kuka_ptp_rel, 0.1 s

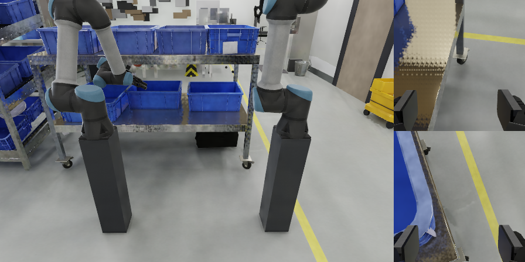R joints -186 -95 87 -112 -97 11, 568 -435 709, 49 -17 -85, -33 -94 0, 60. L joints -191 -66 133 -186 -142 55, 463 328 327, 14 -83 -54, -99 -16 0, 60. Camera -1045 -3 758, 89 -1 -45, -1 -100 0

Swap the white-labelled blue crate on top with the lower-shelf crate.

R: PTP_REL {A1 0.06, A2 0.33, A3 -0.12, A4 -0.67, A5 0.09, A6 -0.26}
R: GRIP(59.9)
L: PTP_REL {A1 -0.04, A2 1.26, A3 -0.73, A4 -0.57, A5 -0.54, A6 0.18}
L: GRIP(59.9)
